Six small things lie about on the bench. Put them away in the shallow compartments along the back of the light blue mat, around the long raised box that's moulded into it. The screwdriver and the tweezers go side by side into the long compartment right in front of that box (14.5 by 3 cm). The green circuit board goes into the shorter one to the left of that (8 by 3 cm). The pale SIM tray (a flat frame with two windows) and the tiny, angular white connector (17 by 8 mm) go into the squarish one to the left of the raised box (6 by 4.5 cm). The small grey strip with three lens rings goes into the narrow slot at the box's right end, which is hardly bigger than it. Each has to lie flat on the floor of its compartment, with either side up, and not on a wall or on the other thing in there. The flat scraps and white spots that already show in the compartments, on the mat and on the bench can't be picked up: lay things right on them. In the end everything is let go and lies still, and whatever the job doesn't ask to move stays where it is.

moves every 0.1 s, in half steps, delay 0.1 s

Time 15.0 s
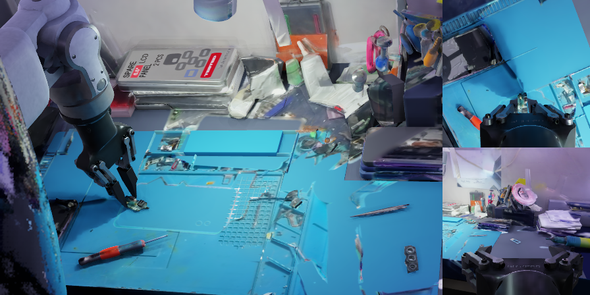C541 R541683378509526596600499491102e527659216 L416708463502600500562498579018e384623379

L502500499500500500490
L502500499500500500494
L500500500500500500494
L500500500500500500494
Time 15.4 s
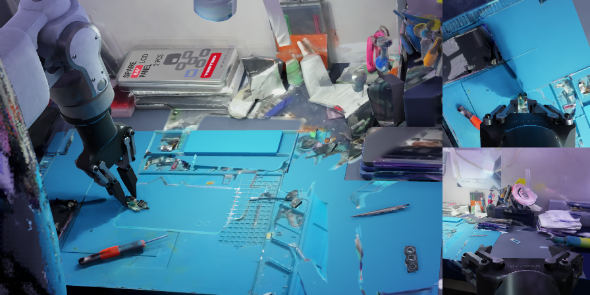C541 R541683378509526596600499491102e527659216 L416708463502600500561498579018e384623379

L500500500500500500504
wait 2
L500490500
L500478500502498499500
L505464511504492499500
L510456520508486498500
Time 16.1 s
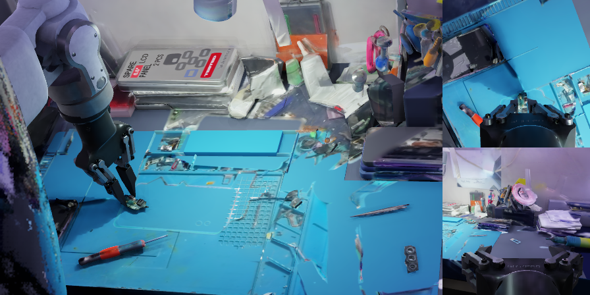C541 R541683378509526596600499491102e527659216 L416706462502600501560498580018e384623379

L522464533509484495500
L522478540507484496500
L523488544508484498500e543500511
L521492544508482498500e543502511
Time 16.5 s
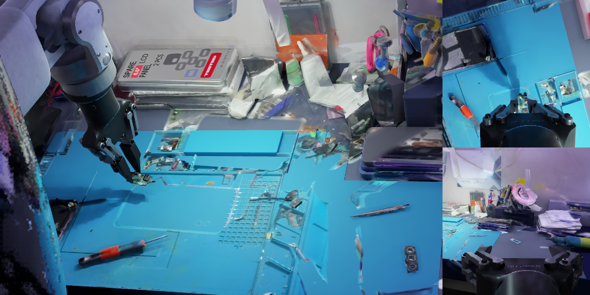C541 R541683378509526596600499491102e527659216 L420701469503600507551493586018e386621380

L520496536507482494500
L514496534505482496500
L512498534507482496500
L517500532507484494500
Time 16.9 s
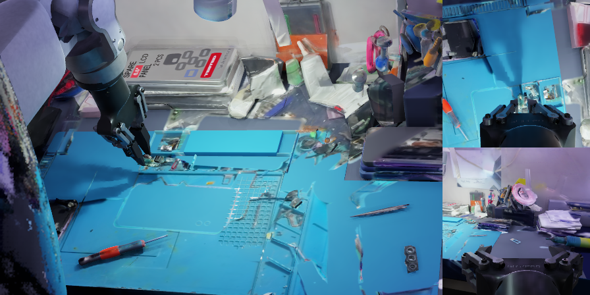C541 R541683378509526596600499491102e527659216 L425700476505599512540487591018e393620382

L505502517503490497500
L501508512504490499500
L504512513505490496500
L507518510503490497500
